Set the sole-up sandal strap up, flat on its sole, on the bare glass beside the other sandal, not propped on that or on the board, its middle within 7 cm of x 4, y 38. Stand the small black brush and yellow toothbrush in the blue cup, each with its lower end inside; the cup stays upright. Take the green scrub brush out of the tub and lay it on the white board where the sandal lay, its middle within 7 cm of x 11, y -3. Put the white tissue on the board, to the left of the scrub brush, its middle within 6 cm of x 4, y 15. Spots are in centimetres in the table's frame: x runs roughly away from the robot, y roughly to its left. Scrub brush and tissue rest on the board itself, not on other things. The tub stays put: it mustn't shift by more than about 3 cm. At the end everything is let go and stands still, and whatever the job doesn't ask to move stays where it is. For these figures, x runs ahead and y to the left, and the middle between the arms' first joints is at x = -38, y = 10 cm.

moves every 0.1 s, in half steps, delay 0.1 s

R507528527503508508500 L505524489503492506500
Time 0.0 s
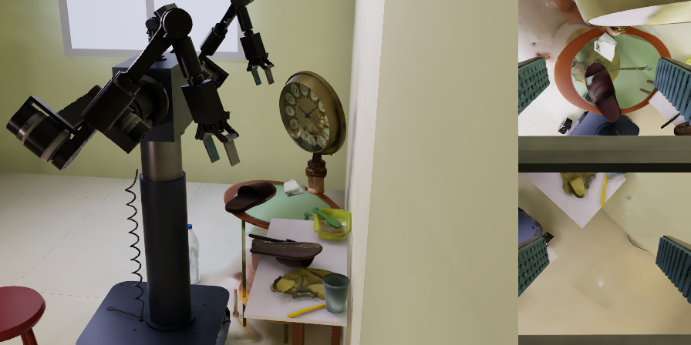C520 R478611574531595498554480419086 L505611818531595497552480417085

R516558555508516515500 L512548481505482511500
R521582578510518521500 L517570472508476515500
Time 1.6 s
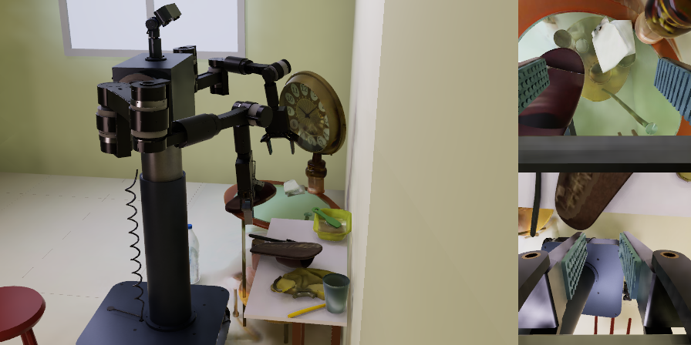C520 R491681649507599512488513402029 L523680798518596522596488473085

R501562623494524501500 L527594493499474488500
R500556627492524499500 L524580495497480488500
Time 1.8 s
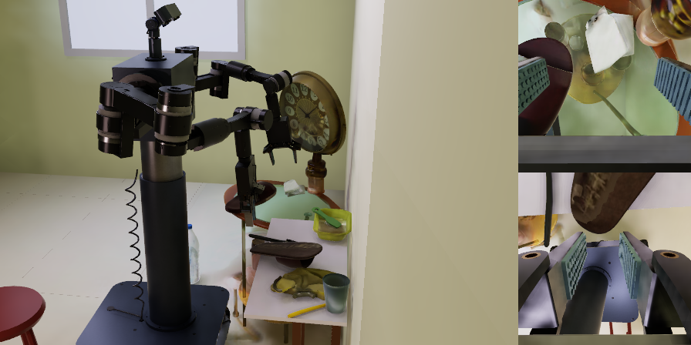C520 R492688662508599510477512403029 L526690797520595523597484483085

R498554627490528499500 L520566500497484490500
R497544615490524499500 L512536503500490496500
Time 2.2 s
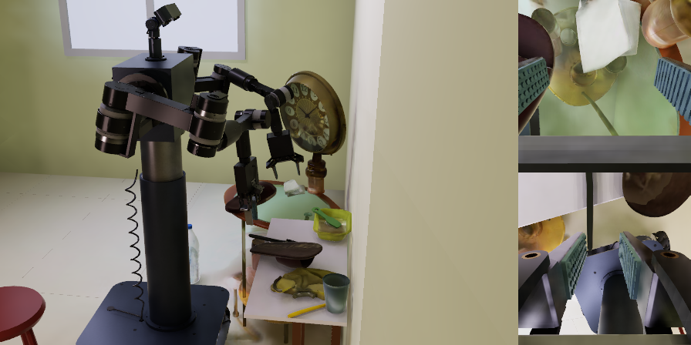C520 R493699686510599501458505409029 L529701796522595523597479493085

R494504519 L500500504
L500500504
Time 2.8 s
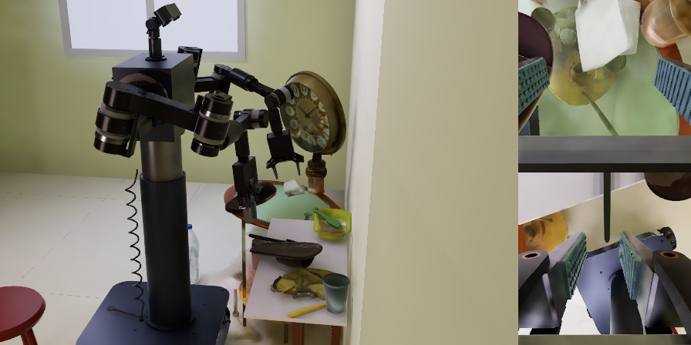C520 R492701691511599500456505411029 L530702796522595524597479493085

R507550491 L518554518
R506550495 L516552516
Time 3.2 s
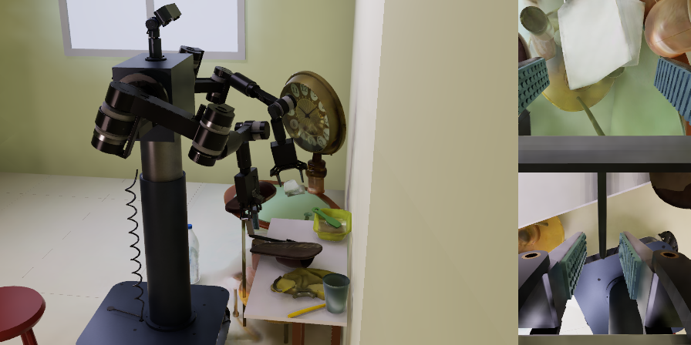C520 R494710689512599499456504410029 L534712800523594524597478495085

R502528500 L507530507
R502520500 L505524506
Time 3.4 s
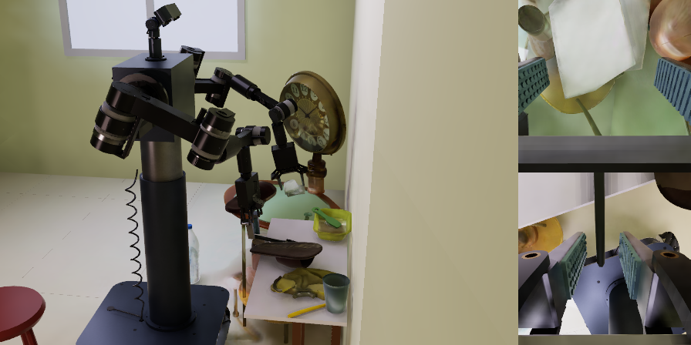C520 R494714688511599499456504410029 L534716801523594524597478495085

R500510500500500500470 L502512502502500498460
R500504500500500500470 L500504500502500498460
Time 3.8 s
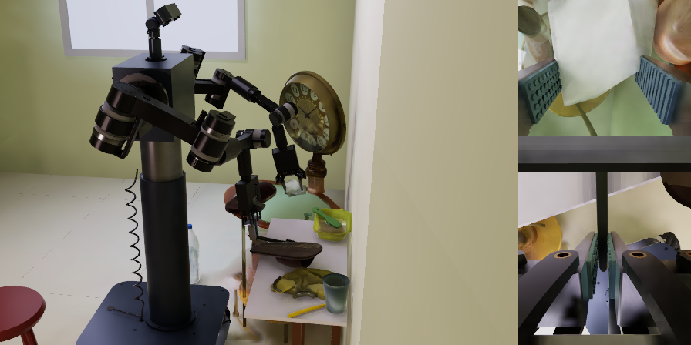C520 R494716688511599499456504410007 L536718802524594525597477494059

R500500500500500500493 L500500502500500500460
R500500500500500500493 L500500500500500500460
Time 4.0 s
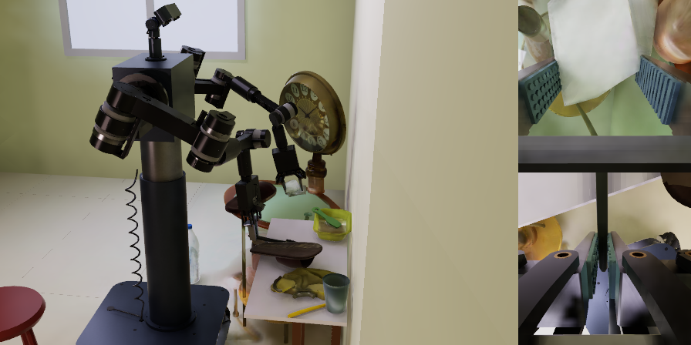C520 R494716688512599499456504410007 L536718801524594525597477494059

R500476500 L491488507
R500454500 L483478514
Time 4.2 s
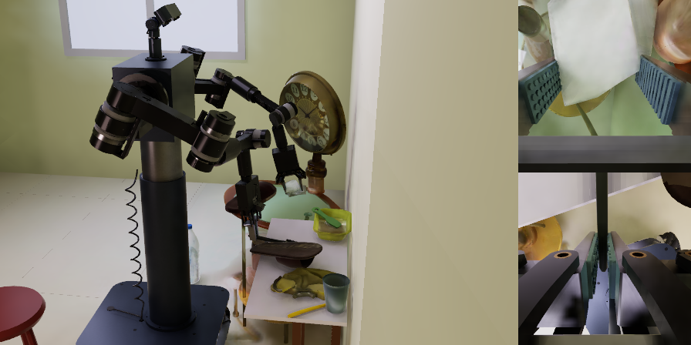C520 R494715688511599499456504410007 L535718801524594524597477494059

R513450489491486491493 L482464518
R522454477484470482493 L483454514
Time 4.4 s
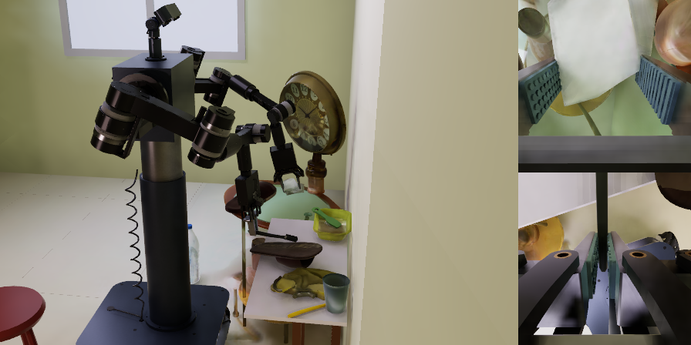C520 R494711688512599498458503409007 L533715803524594524597477494059

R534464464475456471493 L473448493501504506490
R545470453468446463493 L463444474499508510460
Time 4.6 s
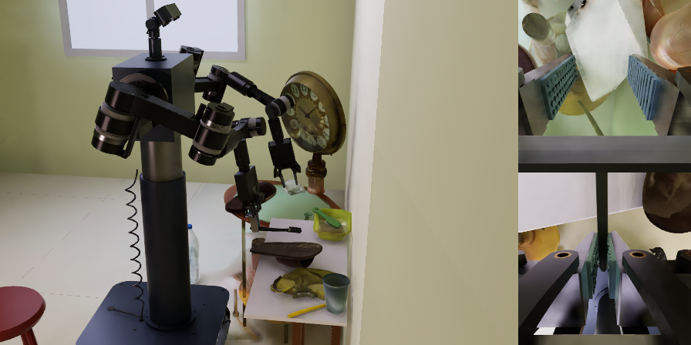C520 R497706685521597493471499404007 L531710804523594524597478494036

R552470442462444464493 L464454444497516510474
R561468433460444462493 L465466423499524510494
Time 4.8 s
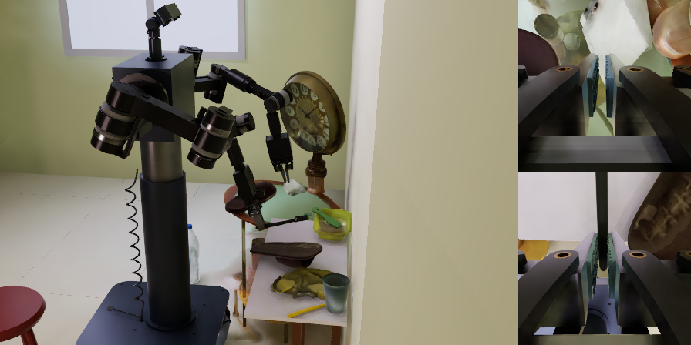C520 R503703680537592487491489401007 L527705800520595523598482490003

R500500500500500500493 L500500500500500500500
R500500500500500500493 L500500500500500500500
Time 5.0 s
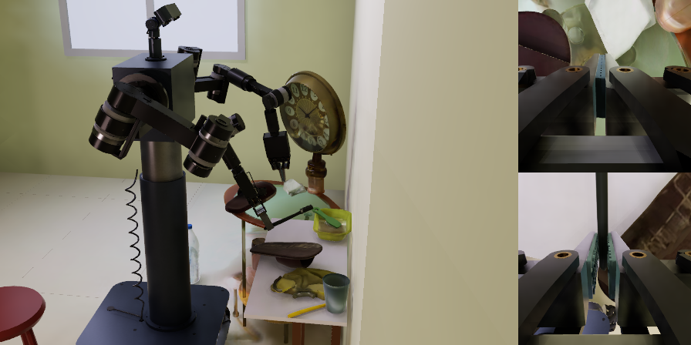C520 R506701675546587484503480402007 L524702794519596521597484484000

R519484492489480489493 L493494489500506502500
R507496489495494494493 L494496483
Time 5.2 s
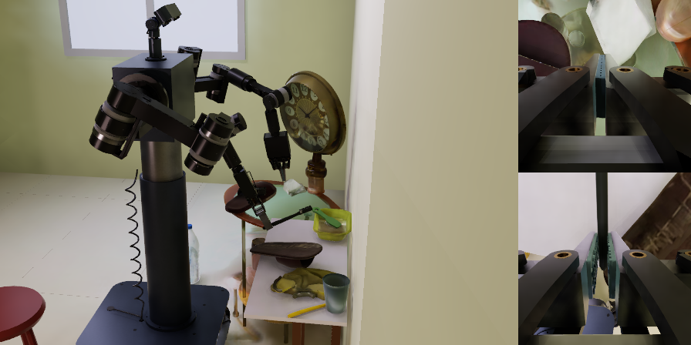C520 R507700676548586484506479402007 L524702794519596522597484484000

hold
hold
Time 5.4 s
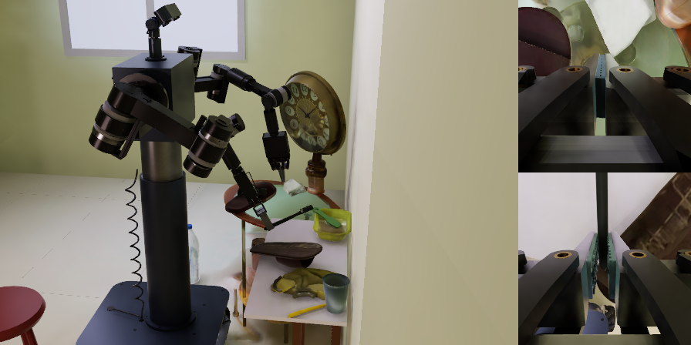C520 R508700675549585483507477403007 L524702793519596521597484482000

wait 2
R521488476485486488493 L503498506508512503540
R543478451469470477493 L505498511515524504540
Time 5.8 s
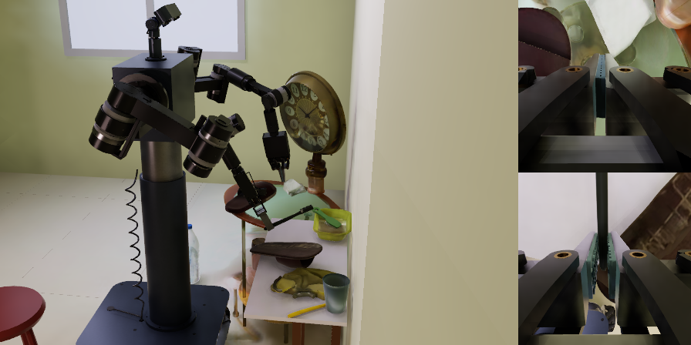C520 R509699674551584483509475404007 L524702793519596522597485480003

R557470431459458470493 L507500513519534504540
R568462420452452465493 L508502517523540506540
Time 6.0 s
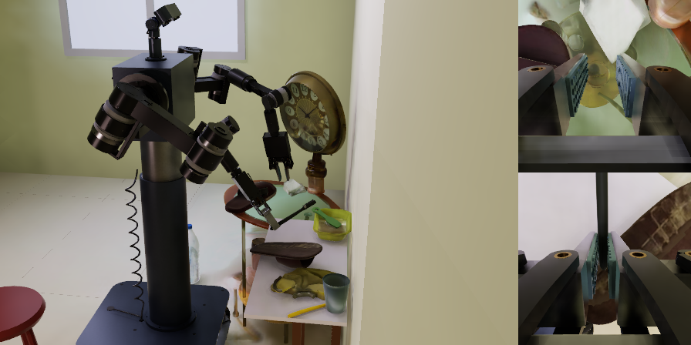C520 R514696668562576480519461410007 L525701795521595525594488469032

R565460418450456463493 L506502515523536506540
R562460421448458464493 L503502512519532504534
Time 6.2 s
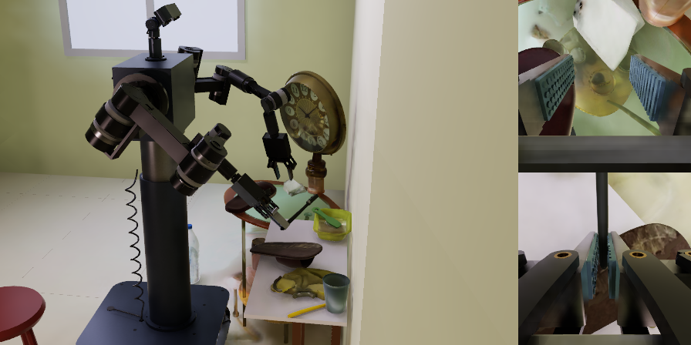C520 R522691660575563479528442423007 L525702797523593530589493455057

R558458423444458464493 L503502510515526504519
R556458421444460464493 L503504510515522504507
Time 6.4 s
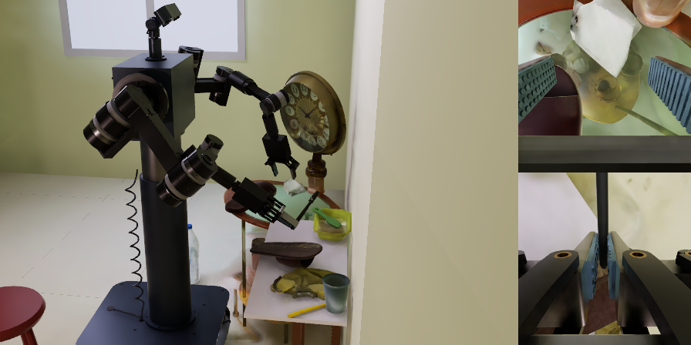C520 R528687652586548481530424442007 L526702799525591534583498445079

R552456422442462466493 L503502510515524504500
R548456422440462466493 L503502510515524504500
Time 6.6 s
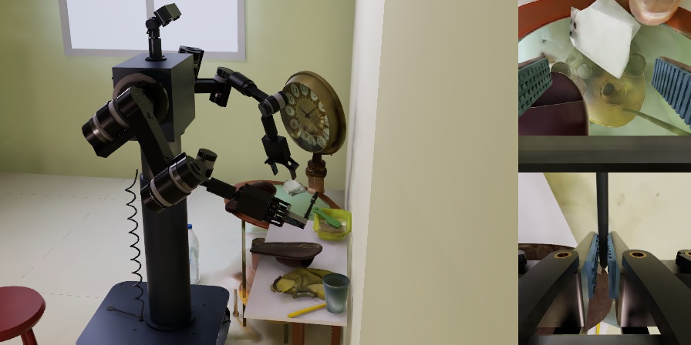C520 R535682645594532487526410464007 L526702799526589536578502437082

R544454425440462468493 L503502506508514501500
R542454425436462471493
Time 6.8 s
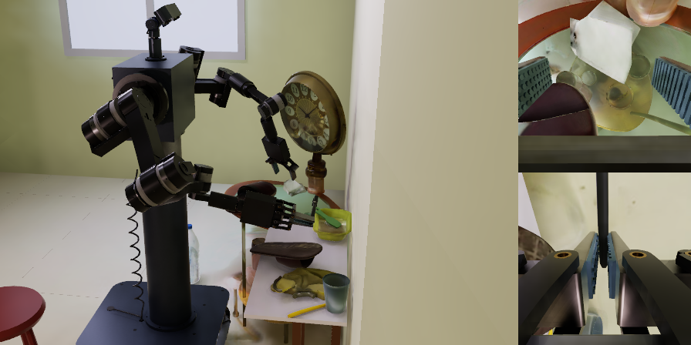C520 R540677637598518495517402488007 L527702801528588538573507432082

R538450425435462473493
R534448424433462475493
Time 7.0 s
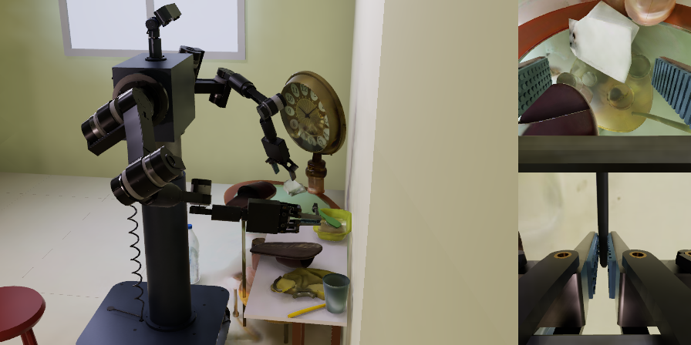C520 R544672630599508507507401513007 L527702801529588539572507431082

R532448424429464480493
R528450423428466482493
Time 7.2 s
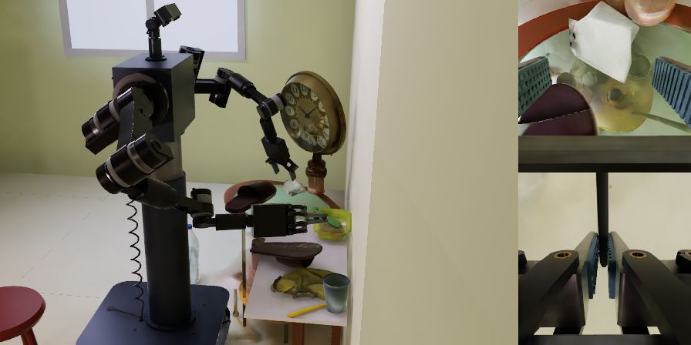C520 R547666623598502520495407537007 L527702801529588539572507431082

R526450423428470486493
R524454423426472488493
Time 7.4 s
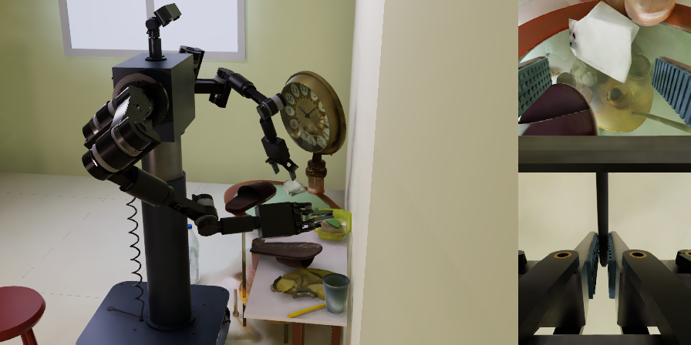C520 R550661616595503532483421558007 L527702801529588539572507431082

R520458427426476490493
R518466428424480490493
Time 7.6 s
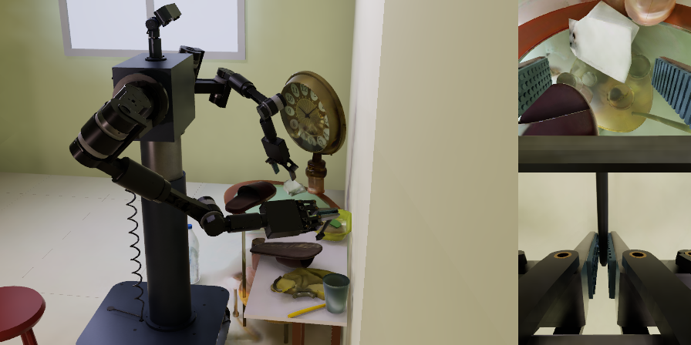C520 R552657609591509540474439575007 L527702801529588539572507431082

R517472434428484490493
R515478436430486490493
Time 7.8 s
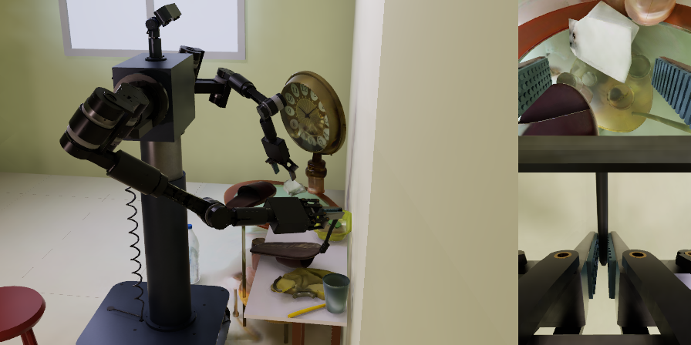C520 R554654602589517543466462586007 L527702800529588539572507431082

R512484446441488492493
R511488455447492494493
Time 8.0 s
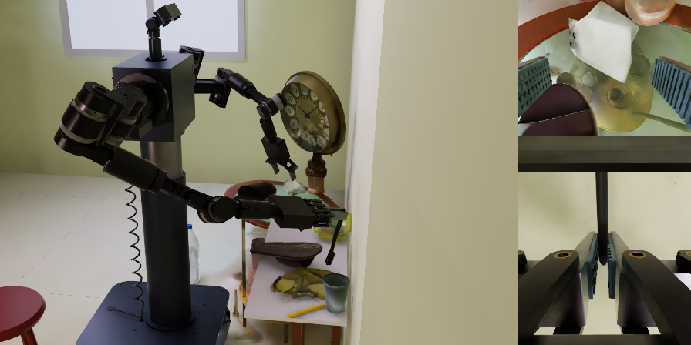C520 R555652596587525542461484591007 L527702800529588539572507431082

R505494475472496497493
R501496492492498499493
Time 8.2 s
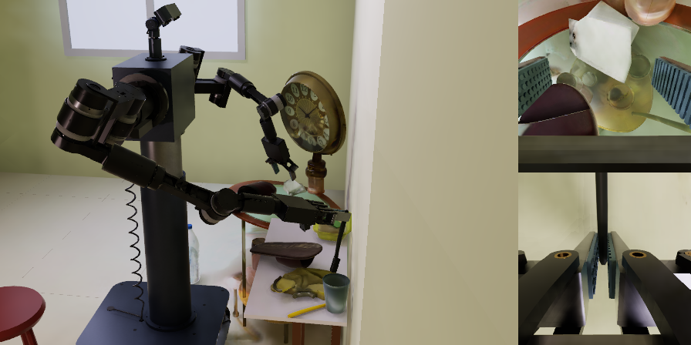C520 R556651592587530540458500591007 L527702800529588539572507431082

hold
hold
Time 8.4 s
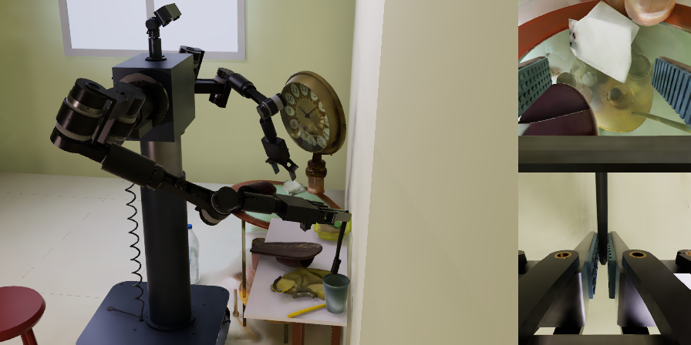C520 R556651591586531540458502591007 L527702800529588539572507431082

hold
R501512492505500493493 L505518506502498500500
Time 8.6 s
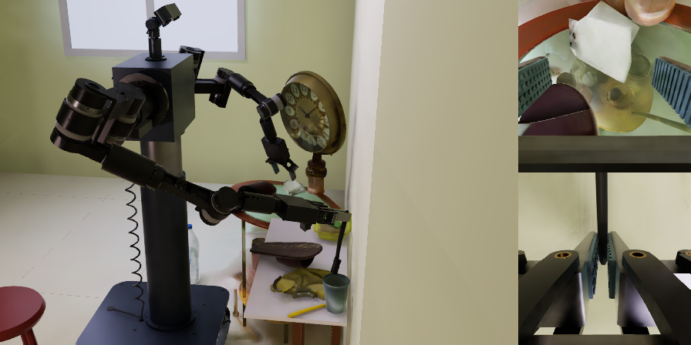C520 R556651591586531540458502591007 L527702800529588539572507431082

R502524486507500487493 L511534511
R501542492507502493493 L513540513504500500500
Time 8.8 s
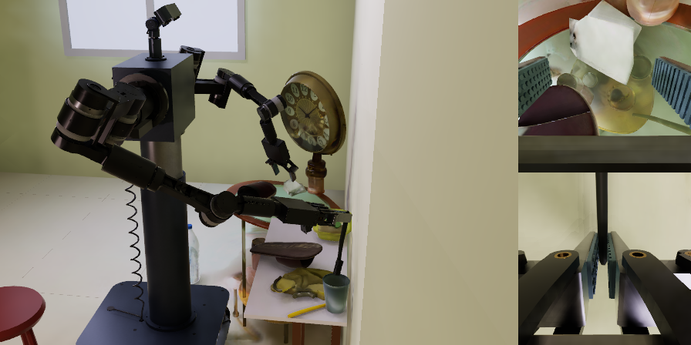C520 R556652589588527540458503590007 L527705801528587539573507432082

R500550500 L514540515
R500554502 L514538515
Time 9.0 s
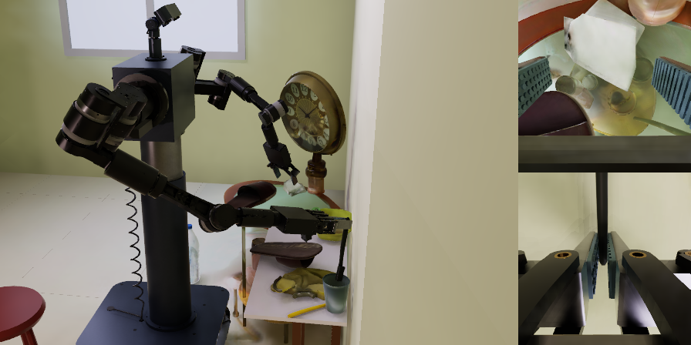C520 R556657589588524540458502591007 L529709803529587541573508432082

R500554502 L512536517
R498554502 L509528513
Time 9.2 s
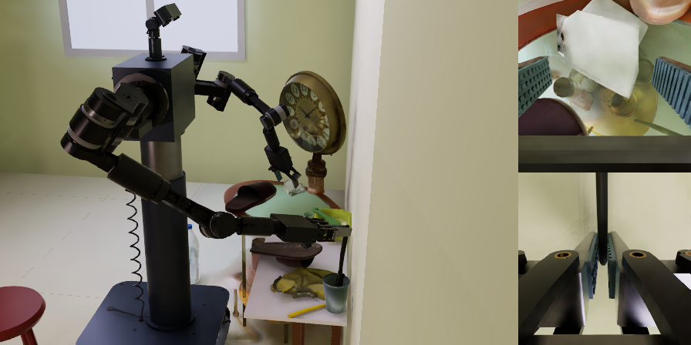C520 R557662589588524540458502591007 L530713805529587541573508432082

R498554502 L505522510
R500548502 L505518508
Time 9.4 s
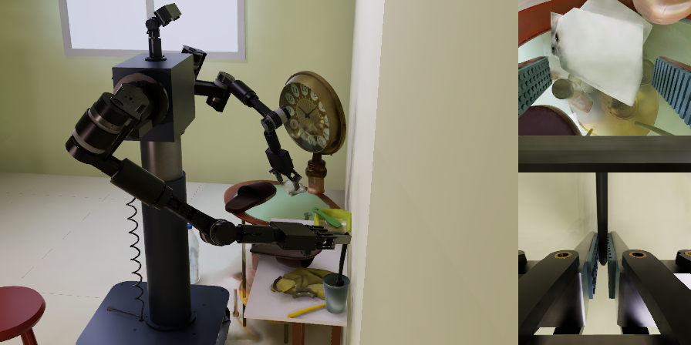C520 R556668589588524540458502591007 L531715806529587541573508432082

R500542502 L505514506
R498534502 L502508504
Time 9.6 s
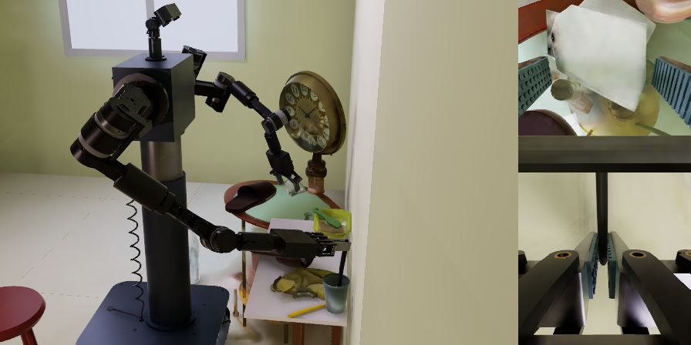C520 R557672589588524540458502591007 L532717807529587541573508432082

R498528502
R500514502500500500514 L500500500500498500460
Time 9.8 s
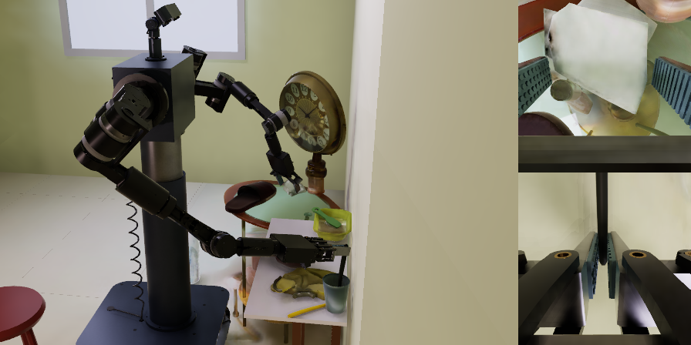C520 R556676589588524540458502591007 L532718807529587541573508432082

R500504502500500500511 L500502500500500500460
R500502500500500500509 L500502500500500500460
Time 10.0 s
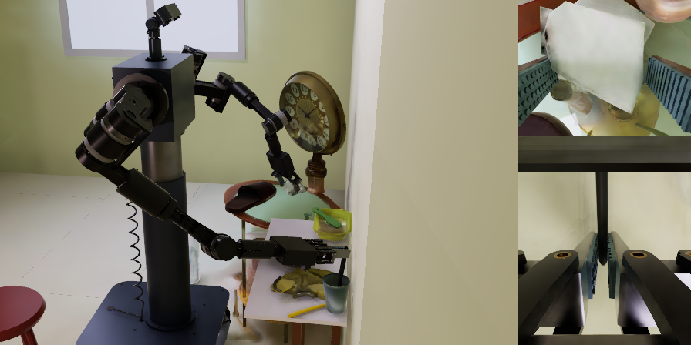C520 R556677589588524540458502591011 L532718807529587541573508432066

L500500500500500500460
L500500500500500500460
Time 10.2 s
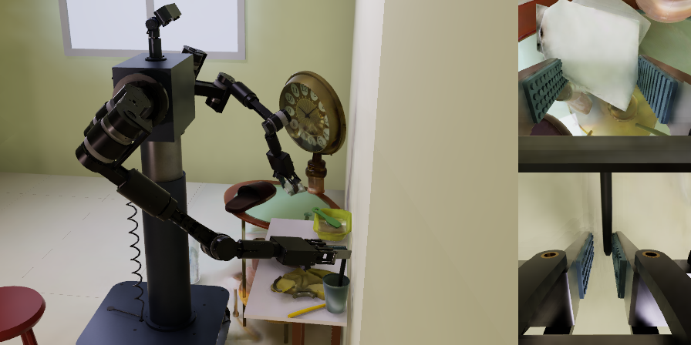C520 R556677589588524540458502591017 L532718807529587541573508432058

L500500502500500500460
hold
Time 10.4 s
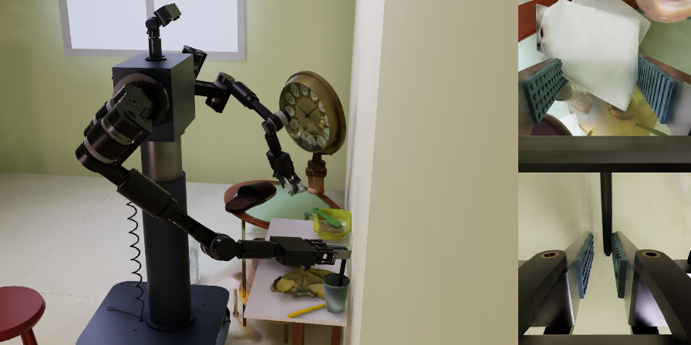C520 R556677589588524540458502591017 L532718807529587541573508432057

L500500500500500500507
hold
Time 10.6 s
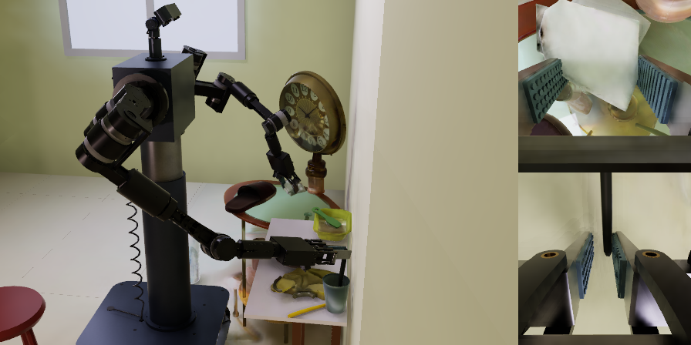C520 R556677589588524540458502591017 L532718807529587541573508432057

hold
hold
